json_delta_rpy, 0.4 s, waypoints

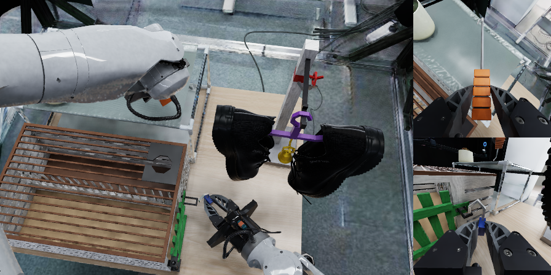R 337 61 84, 63 71 -32, 76 -65 6, 13. L 531 215 274, 42 19 -89, 66 -74 15, 29. Camera 86 33 928, 45 7 -89, 15 -99 0

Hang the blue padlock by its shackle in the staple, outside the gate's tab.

{"right": {"position": {"x": 1.1, "y": 20.0, "z": -3.6}, "rotation": {"roll": 0.4, "pitch": -0.1, "yaw": 0.1}, "grip": 0.00}, "left": {"position": {"x": 11.4, "y": 19.8, "z": -52.4}, "rotation": {"roll": 10.4, "pitch": 1.6, "yaw": -9.5}, "grip": 0.00}}
